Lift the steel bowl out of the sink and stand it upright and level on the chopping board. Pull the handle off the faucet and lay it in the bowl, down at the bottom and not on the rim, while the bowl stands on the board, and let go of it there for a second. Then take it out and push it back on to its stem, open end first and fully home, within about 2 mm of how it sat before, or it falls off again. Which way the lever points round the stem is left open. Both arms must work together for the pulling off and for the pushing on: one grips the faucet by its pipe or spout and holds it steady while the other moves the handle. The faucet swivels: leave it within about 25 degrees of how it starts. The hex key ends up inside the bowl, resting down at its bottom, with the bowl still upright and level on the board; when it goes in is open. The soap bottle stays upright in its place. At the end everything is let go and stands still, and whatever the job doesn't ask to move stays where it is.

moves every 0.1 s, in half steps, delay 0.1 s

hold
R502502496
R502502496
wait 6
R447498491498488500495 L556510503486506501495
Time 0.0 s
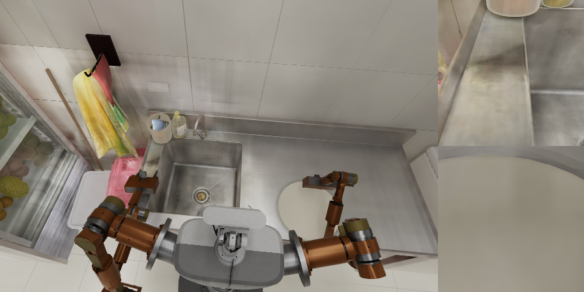C556 R637810388503597526599500489084e638798308 L407809411507539592600498493084e399790260

R394494480496478498495 L611520504470514505495
R375492477496474498495 L629520504466516505492e486536594
R375494477496472498495 L629518506466516505493e482536614
R375492477496474498495 L627518507468518507491
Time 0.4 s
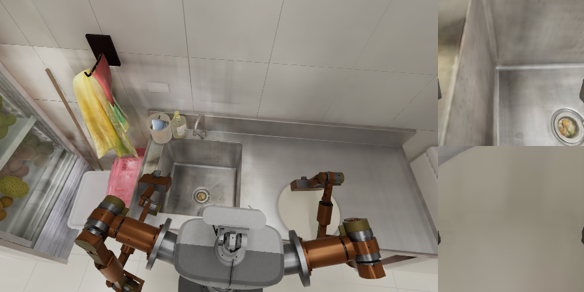C556 R620810384501597523600498502078e632799310 L426813411512556582599498486077e399795272

R375492477496474500495 L627516509468516505493
R373492477496472500495 L631524502464516505492e533520640
R375494477496474498495e452496526 L624532497464518505493e521510643
R377500473494470497495e456494528 L616546492462520505493
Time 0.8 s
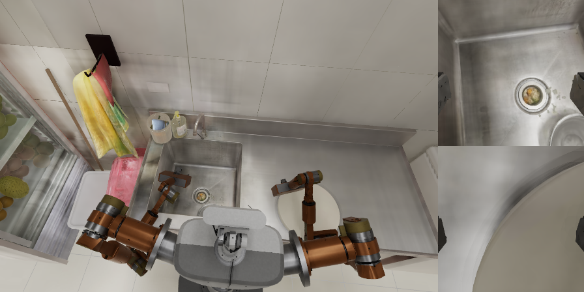C556 R593808379498598520597498523072e619799314 L454818412519575563597497475066e405802299

R377506471492464497495 L605564480458520506495
R383518468488460495495 L592576470458522506500e524490592
R388526464485456493495 L579588459458520506500e508488588
R404534462483456491495e470488529 L558596455459520508500
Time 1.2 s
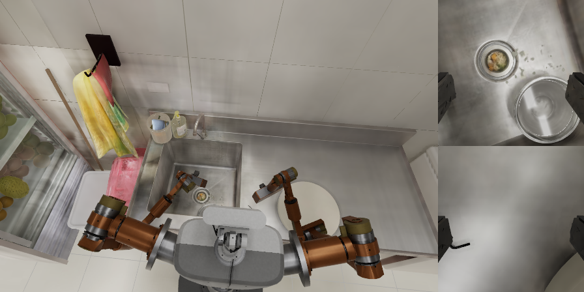C556 R564811372497599511586497550064e607798319 L478835405523593529591490460060e414801322

R414540464481456492495e477486534 L543606448459520508500
R454522480489476495495 L539608444460518506500e509486551
R490504497498494498495 L535610443460516506500e505484560
R500500502500500500495 L515562470478510504500
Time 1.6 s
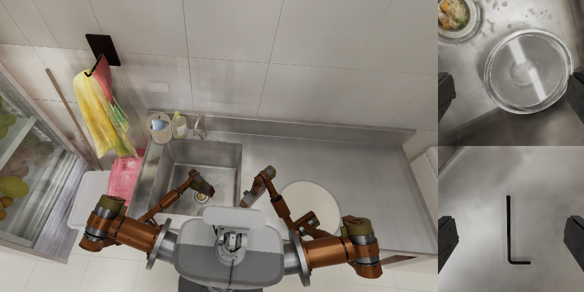C556 R550817366500600500572500570057e602796324 L488859393520598496586481452060e417798333

R500500500500500500495e509498507 L504510496
R500500500500500500495e509498509
R500500500500500500495
hold
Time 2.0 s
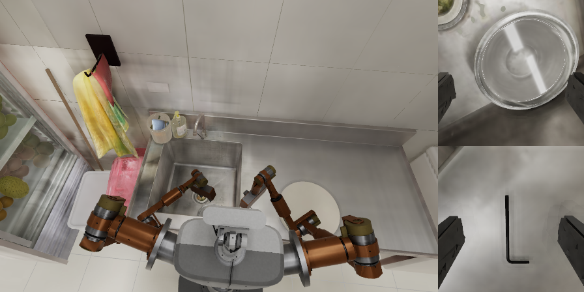C556 R550817366500600500572500570050e603796325 L488864391518598489585479451060e418797337

hold
hold
R505510493500500500495 L481546490495500490500
R511520485500500500495 L460594480488500479500
R512524483500500500495 L446610475486498477500
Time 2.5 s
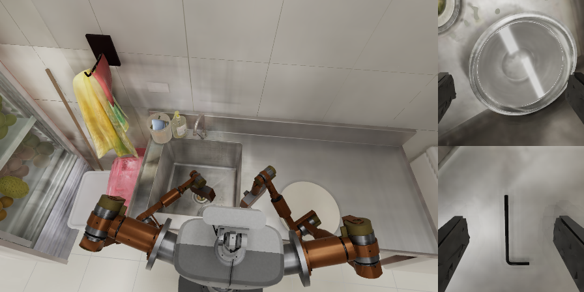C556 R551818365500600500572500570045e604796324 L487869390524596487583473451060e415798336

R512524483500500500495e533508489 L448608479486498479500e444500497
R514524483500500500495e535506493 L466598477488498483500e465496511
R515524485500500500495 L478586482493500489500
R507518491500500500495 L499568484495500494500
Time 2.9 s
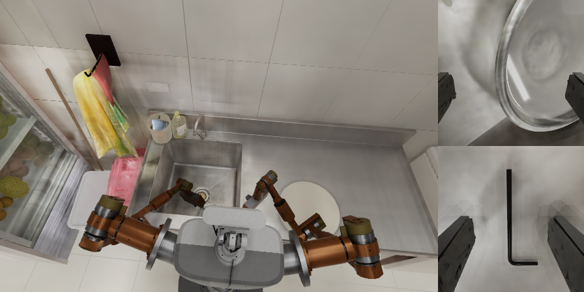C556 R554824361500600500572500570038e610798321 L477892385537590479578457454060e406798334

R502510498500500500495 L513552487
R502508500500500500495 L511526493
R500508498500500500495e515498511 L506504499
R500504498500500500495e513498511 Le487496511
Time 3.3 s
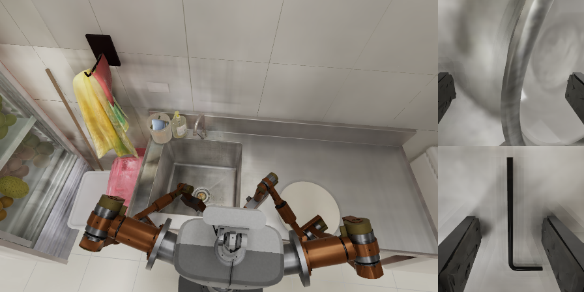C556 R554826361500600501572500570032e611799319 L479901382539589477577455455060e410798335

R502500502500500500495 Le487496511
R500500500500500500495
hold
hold
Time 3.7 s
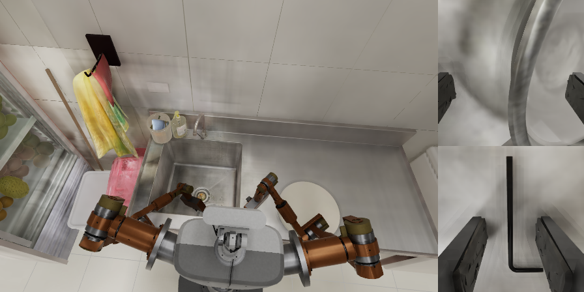C556 R554826361500600501572500569025e613798320 L478901383539590478577455455060e408798336

hold
hold
hold
hold
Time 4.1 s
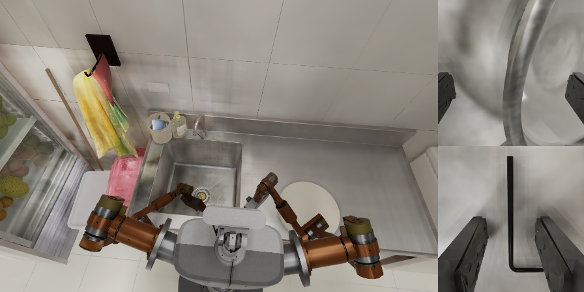C556 R554826361500600501572500569025e613798320 L479901382539589477577455455060e408798336

hold
R500500500500500500495 L500500502500500498460
R500500500500500500495 L500500500500500498460
R500500500500500500495 L500500500500500500461
R500500500500500500495 L500500500500500500476
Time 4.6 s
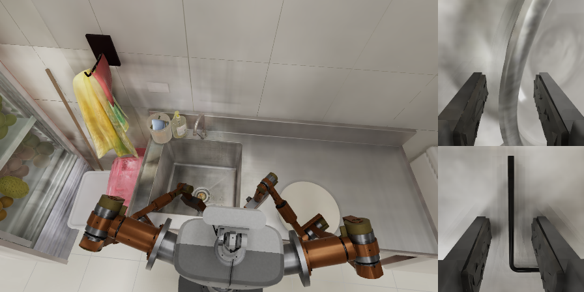C556 R554826361500600501572500570020e613798320 L479901382540589477577454455017e408798336

R500500500500500500495 L500498500500500500492
R500500500500500500495 L500500500500500500492
R500500500500500500495 L500500500500500500492
R500500500500500500495
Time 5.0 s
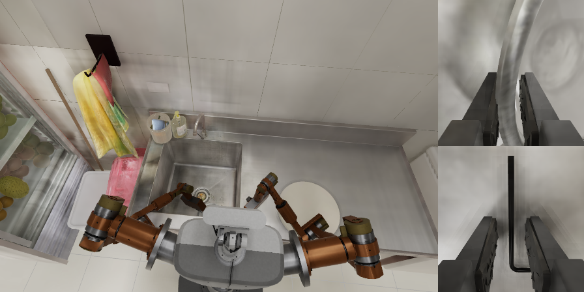C556 R554826361500600501572500570013e613798320 L479901383539589478577455455009e408798336

R500500502500500500495
R500500500500500500495
R500500500500500500495
hold
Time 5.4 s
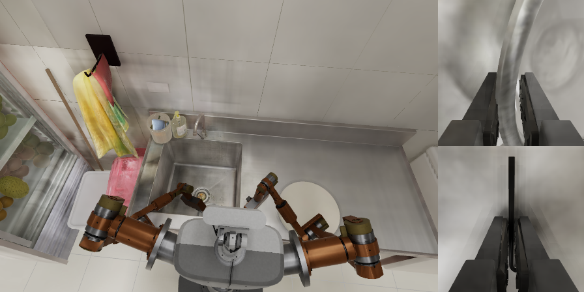C556 R554826361500600501572500570002e613798320 L479901383539589478577455455009e408798336

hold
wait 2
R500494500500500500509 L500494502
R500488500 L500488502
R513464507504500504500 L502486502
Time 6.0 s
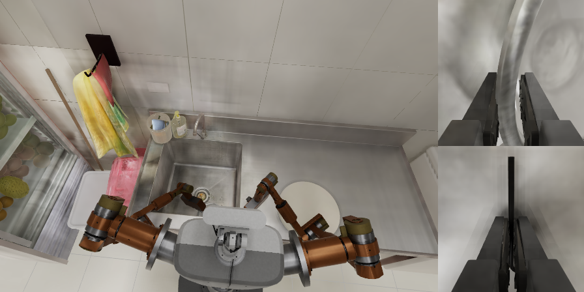C556 R554826360500600501572500570002e613798321 L479900383539589478577455455009e408798336

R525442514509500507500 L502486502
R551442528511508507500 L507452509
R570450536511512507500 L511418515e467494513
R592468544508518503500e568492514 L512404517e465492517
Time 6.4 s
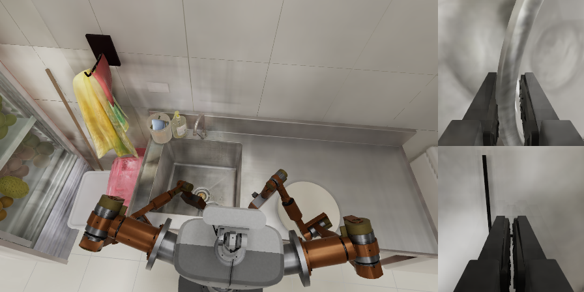C556 R562815365495600507574499567001e618797323 L480892384539589477577455456009e406798336

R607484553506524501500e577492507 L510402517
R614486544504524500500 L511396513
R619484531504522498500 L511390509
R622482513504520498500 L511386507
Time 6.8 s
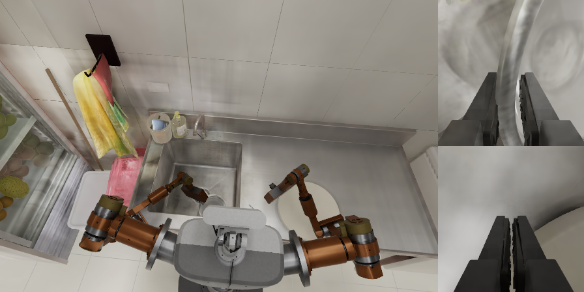C556 R581811373495599511583498556001e631796325 L482873387539589477577455455009e400796339

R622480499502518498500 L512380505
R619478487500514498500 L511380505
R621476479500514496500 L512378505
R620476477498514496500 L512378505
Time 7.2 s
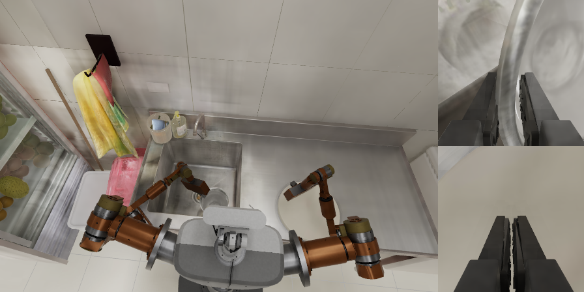C556 R610805374498599513590496543001e649793319 L485844388539589477577455455009e400794345

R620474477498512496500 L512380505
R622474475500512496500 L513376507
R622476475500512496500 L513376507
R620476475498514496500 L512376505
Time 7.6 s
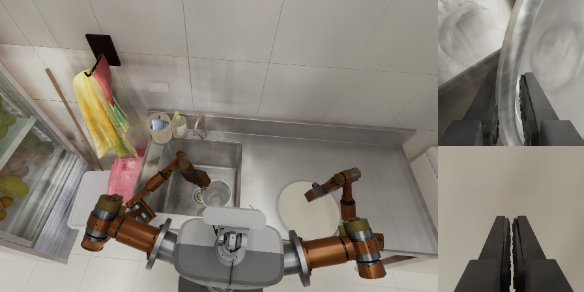C556 R636800369502599513594494535001e665788310 L487818389539589477578455456009e404790354

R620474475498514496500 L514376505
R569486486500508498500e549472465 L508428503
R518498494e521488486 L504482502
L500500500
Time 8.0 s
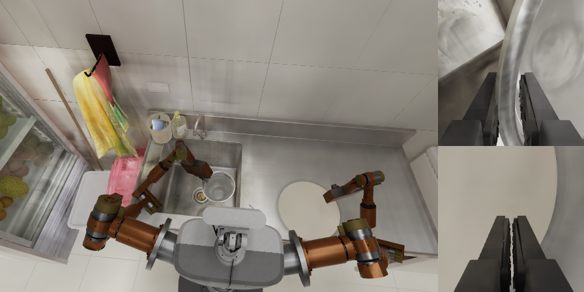C556 R654796365505599512596492528001e677782302 L490799390540589478577455455009e410785364

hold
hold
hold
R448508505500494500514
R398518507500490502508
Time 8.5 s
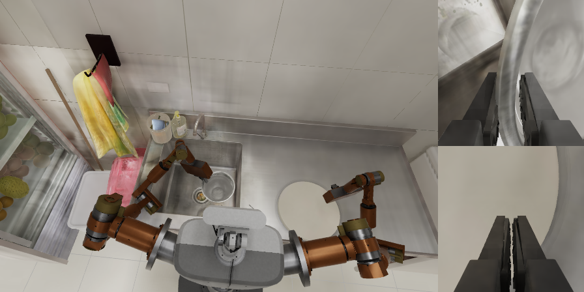C556 R652797365505599511596492529006e675783303 L489799390539589478577455455009e410785364

R380522509500488502504
R378520509500488502505
R376518509500488502509
R380520507500488502507
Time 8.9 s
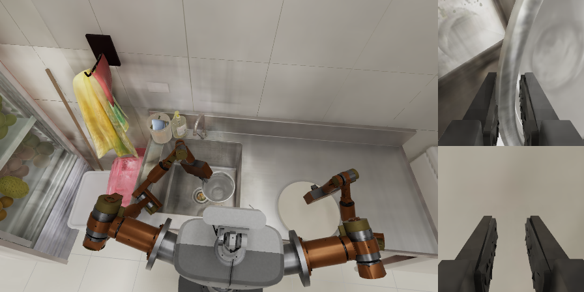C556 R631801366503599512593493535015e664788311 L490799390539589478577455455009e410785364

R378520509500486502509e430518545
R378520507498488502508e430514543
R380520509500488502510
R380518509500488502508
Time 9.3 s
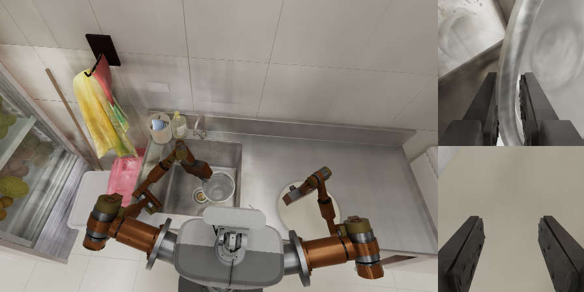C556 R602806368501599511589494545032e646793321 L490799390539589478577455455009e410785364

R380520507498488502508
R376522505498484502507
R379524499496482500506
R381528493492478499500
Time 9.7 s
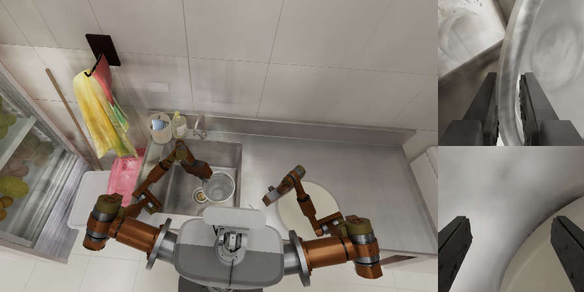C556 R576811369499600510584496554044e628795327 L490799390539589478577455455009e410785364

R382530487488472497500
R386532482484470495500
R433518490490482497500
R480502498
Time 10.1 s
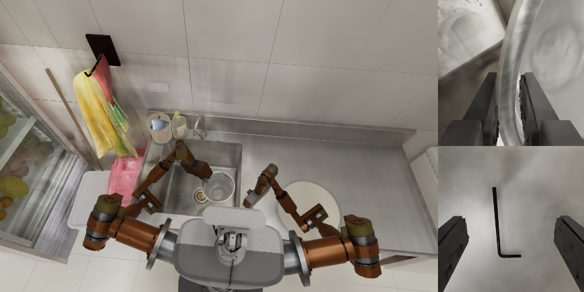C556 R553817366500600500573500568047e613794332 L490799390539589478577455455009e410785364

hold
hold
R507510493500500500495
R513520487500500500495
R514524483500500500495
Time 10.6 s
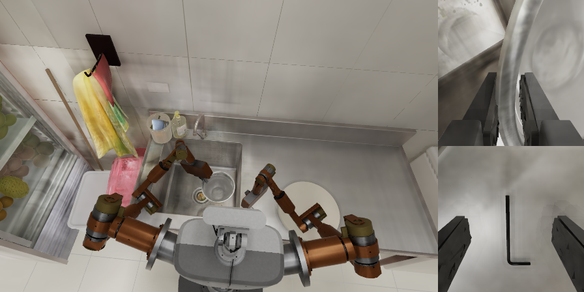C556 R552818365500600500572500569043e612794331 L490799390539589478577455455009e410785364

R512524483500500500495
R512524483500500500495
R512524483500500500495
R509516489500500500495
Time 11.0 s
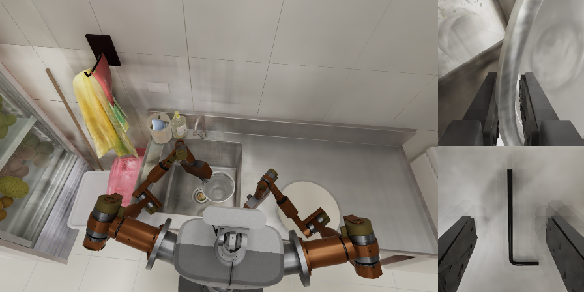C556 R555824362500600500572500569037e616796327 L490799390539589478577455455009e410785364

R504510498500500500495
R500508500500500500495
R500506500500500500495e509498505
R500504500500500500495e509498507
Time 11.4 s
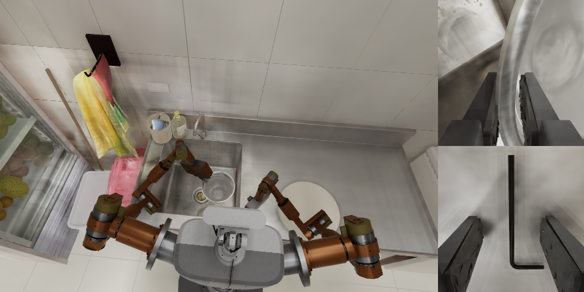C556 R556826361500600500572500569030e618797325 L490799390539589478577455455009e410785364

R500502502500500500495
hold
hold
hold
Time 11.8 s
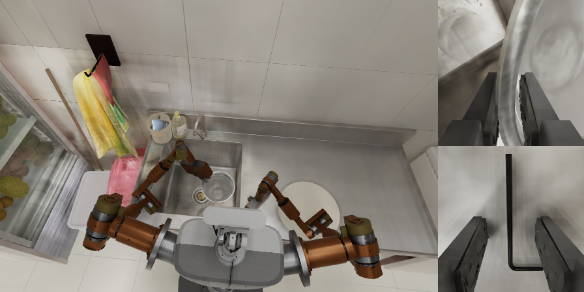C556 R556826361500600500572500569025e618797325 L490799390539589478577455455009e410785364

hold
R500500500500500500495
R500500500500500500495
R500500500500500500495
R500500498500500500495
R500500500500500500495
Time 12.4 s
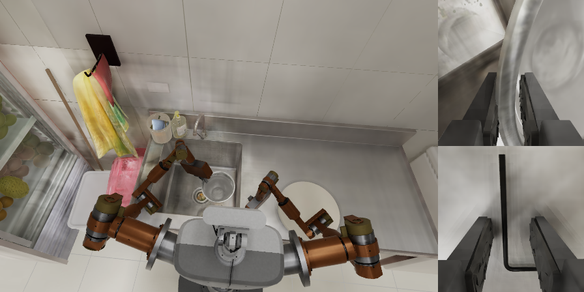C556 R557826362500600501573500569019e619797326 L490799390539589478577455455009e410785364

R500500500500500500495
R500500498500500500495
R498500498500500500495
R500500500500500500495
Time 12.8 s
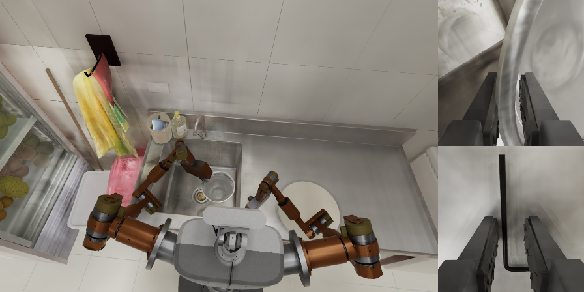C556 R557826362500600501572499569013e619797326 L490799390539589478577455455009e410785364

R500500500500500500495
R500500498500500500495
R500500500500500500495
hold
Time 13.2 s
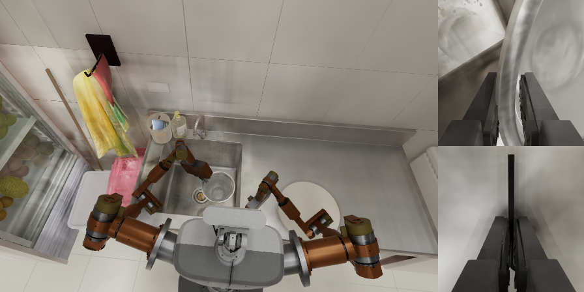C556 R556826361500600501572499569001e619797326 L490799390539589478577455455009e410785364

hold
hold
R500500500500500500509
hold
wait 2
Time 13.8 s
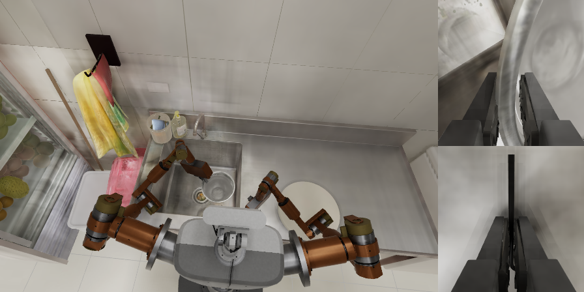C556 R556826361500600501572500569002e619797326 L490799390539589478577455455009e410785364

hold
R500494500
R500488500
R500492500
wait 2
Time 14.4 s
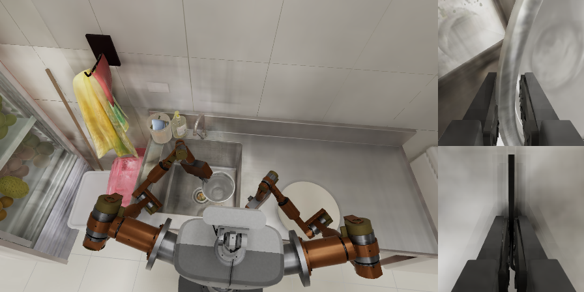C556 R557825361500600500572500569002e619796326 L490799390539589478577455455009e410785364

hold
R512472505504500504500
R525444512509500507500
R549444526511506507500
R568450536511512505500
R592466544508518503500
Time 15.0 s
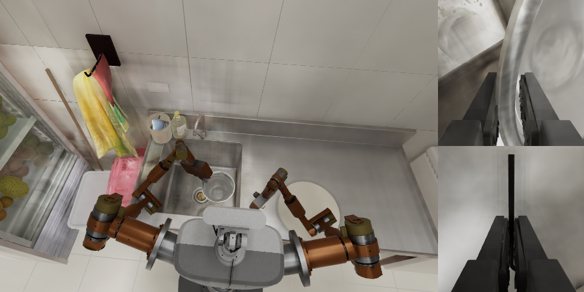C556 R561816364496600505573500568002e622796328 L490799390539589478577455455009e410785364

R605484549506524501500
R612488540506524499500
R615484532506522499500
R618482513502520498500
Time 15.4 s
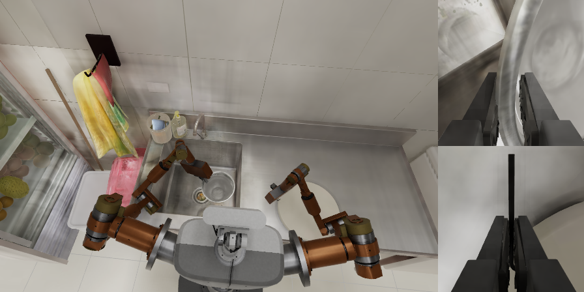C556 R586810374496599512584497554002e639793327 L490799390539589478577455455009e410785364

R623480501500518498500
R619476487500514498500
R617476479500512496500
R616476477500512496500
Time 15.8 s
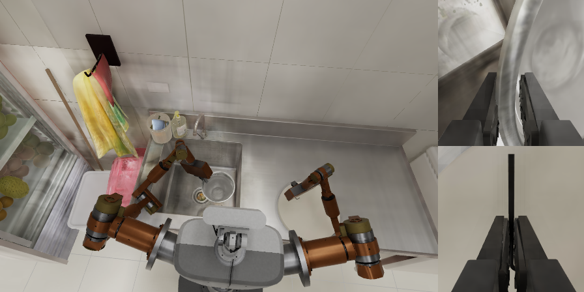C556 R611805374498599513590496543002e655790320 L490799390539589478577455455009e410785364

R620476475500512496500
R620476475498512496500
R616476477498512496500
R618476477500514496500
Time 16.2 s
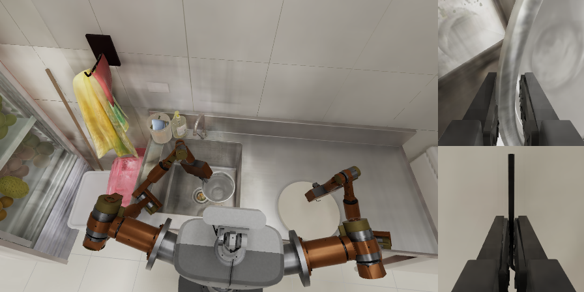C556 R636800369502599512594494535002e671784310 L490799390539589478577455455009e410785364

R620476475500514496500
R567486484498508498500
R518496494
hold
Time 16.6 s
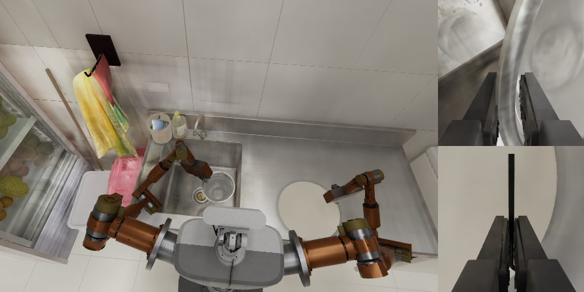C556 R655796365505599511596492527002e682778301 L490799390539589478577455455009e411785364

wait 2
L549490488500494500492
L600480475500488500492
L620480469500488498493
L620484471500486498493e566478516
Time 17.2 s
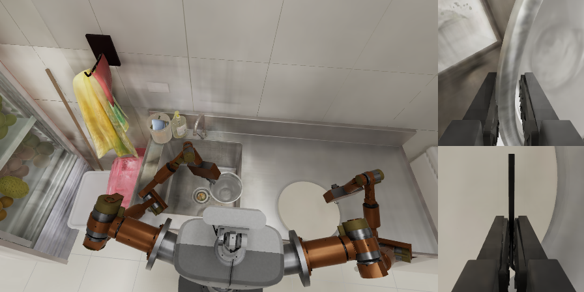C556 R654796365505599511596492528002e682778301 L503797386541589480580455460009e420784364

L618490469500486500493e558472521
L614496472500488502493
Re512492495 L618498471500488500493
Re514490495 L618502469502488500493e565470510
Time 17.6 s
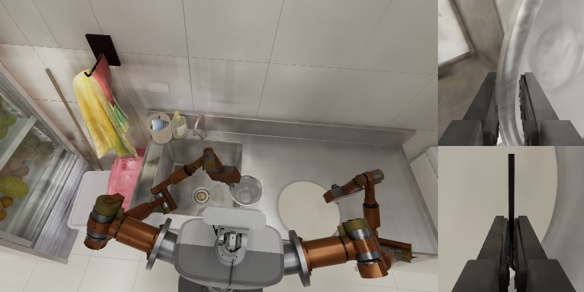C556 R654796365505599511596492528002e682778301 L528795381542589484584455470009e435780366

L618502469502486500493e560462517
L616502471500486500493
L618500471500488498493
L618500469500488500493e560424543
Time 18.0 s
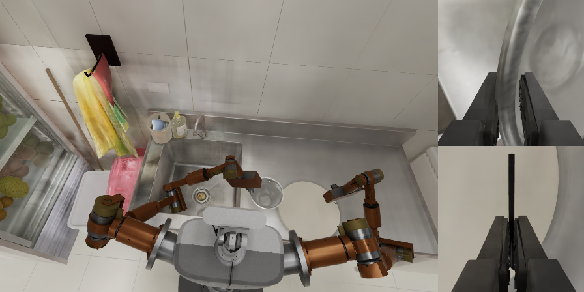C556 R654796365505599511596492528002e683777301 L554796374544589489587454479009e450771367

L616500471502486500493e556392567
L616500475502486500493
L612504478502488500493
Re512492495 L604514476502490502493e590292542
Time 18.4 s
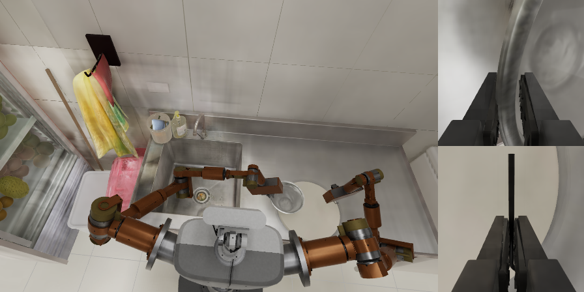C556 R654796365505599512596492528002e684777301 L579797367545589493588454489009e464750377

Re512490495 L565534490504494502493e572326522
L531542507506496499493
L511534505
L501514506
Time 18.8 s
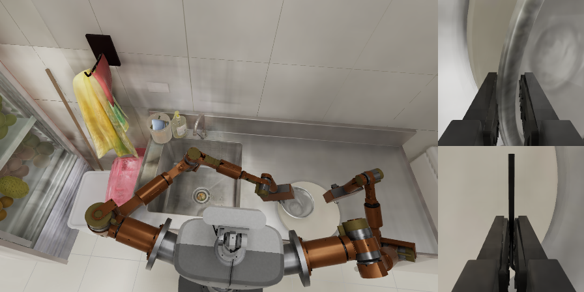C556 R654796365505599512596492528002e685776301 L591805364545589495589454493009e478719381

L500508502
L500510500
L502506500500500502523
L502502500500500502523
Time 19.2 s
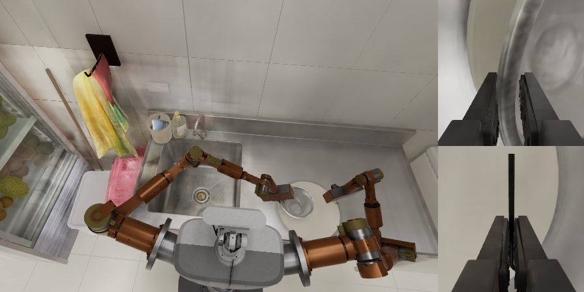C556 R654796365504599512596492528002e685776301 L592807365546589496588454492015e479715380

L502500500500500502510
hold
hold
hold
L484468501500500502509
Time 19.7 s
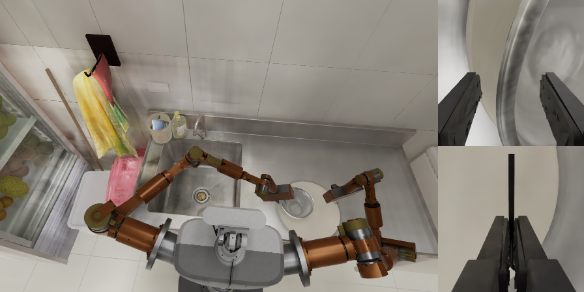C556 R654796365504599512596492528002e685776301 L592807365546589496588454492031e479714381

L466436505500500502509
Re512490495 L443440535510498499507
Re512490495 L423460563520496500505
R453498494498500500500 L411482578528496501500e430468552
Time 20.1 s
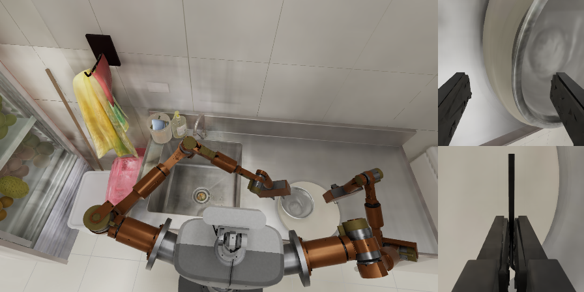C556 R654796365505599512596492528002e685776302 L583796368546589500589454492043e472705388

R403498489494500503500 L408502591530492499500e424496549
R385496492492498505500 L404510593530492499500
R389494492492498505500 L404508593530494501500
R387494492494498505500 L404506593530492501500
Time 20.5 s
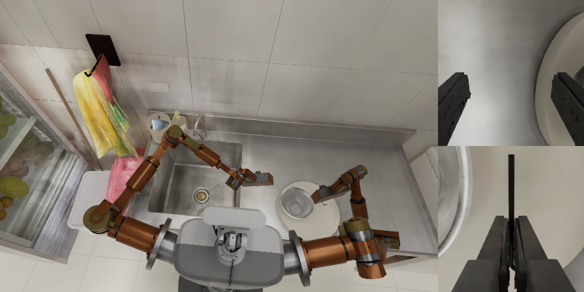C556 R636796362503600506596496528002e674781314 L563796387545586522589457486044e456702398

R387494492494498503500 L406508591530492501500e417542534
R399512493494498503500e436516550 L404510591532492501500e410556530
R415532494494498503500e462512520 L402512593530490501500
R453552494 L402510589530492501500
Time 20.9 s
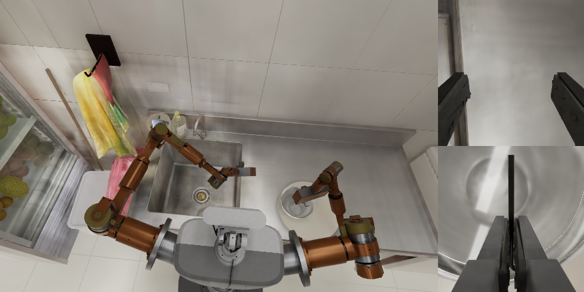C556 R613797360501600502596499529002e658787325 L542798407542579545591462482044e439708404

R484564497 L404510591530492501500e411552514
R500570496 L402518589530492501500e404568509
R502570498 L401524585530492499500
R502550498 L403526585532492499500
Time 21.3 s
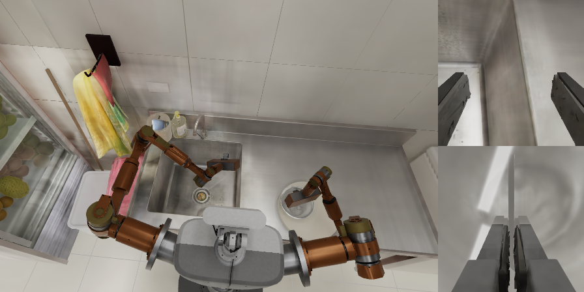C556 R608808360500600501596500529002e658790319 L525799425539568563592466480044e423716407

R502528496 L401532585530490501500
R502514498 L403536581530492503500e420574479
R502504500 L405538581532492501500e419582473
R502502500500500502514 L401546579532490501500
